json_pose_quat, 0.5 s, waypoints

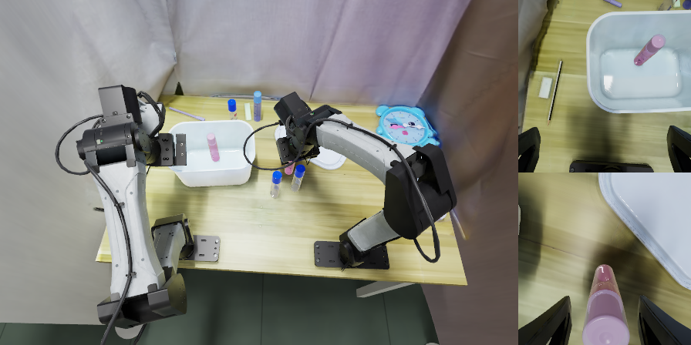R 259 -62 106, 28 8 -96, 29 -96 1, 54. L 162 260 252, 50 4 -87, 8 -100 0, 98. Camera -187 26 833, 47 1 -88, 4 -100 2
{"right": {"position": [0.259, -0.062, 0.106], "rotation": [0.019, -0.978, -0.147, -0.145], "gripper": 0.054}, "left": {"position": [0.162, 0.260, 0.252], "rotation": [0.009, -0.966, -0.040, -0.257], "gripper": 0.098}}

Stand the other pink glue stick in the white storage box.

{"right": {"position": [0.259, -0.062, 0.104], "rotation": [0.022, -0.978, -0.149, -0.145], "gripper": 0.017}, "left": {"position": [0.163, 0.260, 0.252], "rotation": [0.009, -0.966, -0.042, -0.254]}}
